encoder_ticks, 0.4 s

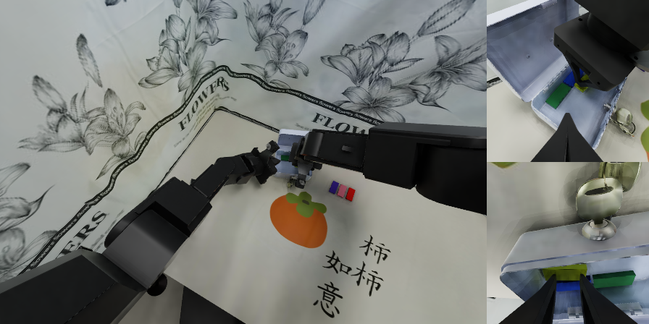R joints -50 19 95 -56 65 48 -17, 589 -180 24, 24 -7 -97, 30 95 0, 25. L joints 26 2 -35 39 -4 -31 5, 575 -89 54, 42 -78 -47, -88 -47 -2, 0. Torso joints 0. Base. Camera 218 27 685, 49 0 -87, 0 -100 0
1484,2259,3129,1410,2788,2594,1860,25,2348,2071,1645,2492,1999,1694,2103,0,0,0,0,2048

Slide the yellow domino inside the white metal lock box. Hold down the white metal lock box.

1470,2243,3165,1434,2809,2556,1795,24,2343,2071,1645,2490,1999,1698,2096,0,0,0,0,2048
